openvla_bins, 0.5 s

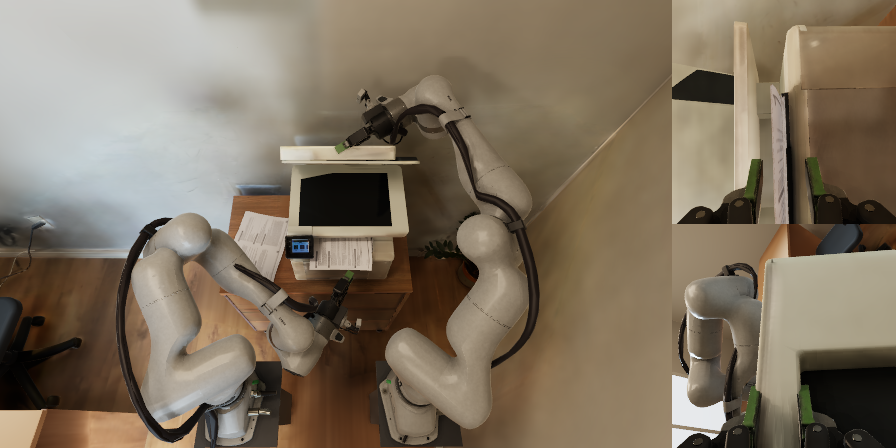R 11 -221 1056, -86 50 4, -2 -10 99, 29. L 44 177 1193, 49 -74 46, -1 53 85, 35. Camera 1348, 1 -48 -88

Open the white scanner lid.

128 128 128 128 128 128 0 143 104 142 128 128 128 97
